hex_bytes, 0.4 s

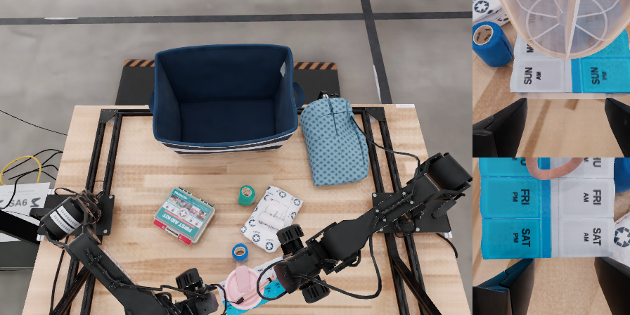R 128 908 119, -31 95 -3, -37 -9 92, 44. L -60 915 35, 60 75 26, 37 2 -93, 58. Camera 1015, -1 90 43, 100 1 0

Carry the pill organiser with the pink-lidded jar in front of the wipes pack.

7C171F8137C17D98937277F785C84C79180F878462
